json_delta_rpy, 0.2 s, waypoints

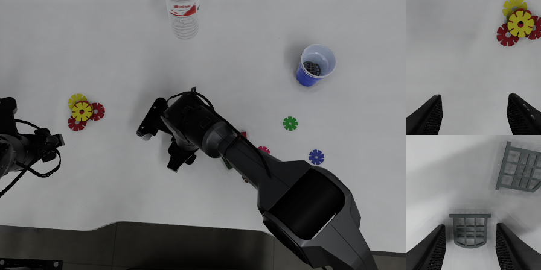R 297 18 12, 0 0 -100, 91 -41 0, 41. L 240 295 143, 23 10 -97, 36 -93 -1, 57. Camera 104 -22 874, 24 2 -97, 7 -100 0

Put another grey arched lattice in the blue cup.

{"right": {"position": {"x": 0.2, "y": 0.7, "z": -4.4}, "rotation": {"roll": 0.2, "pitch": 0.0, "yaw": -0.1}, "grip": 0.20}, "left": {"position": {"x": -1.1, "y": 0.2, "z": -0.4}, "rotation": {"roll": 0.2, "pitch": 0.3, "yaw": -0.3}, "grip": 0.58}}
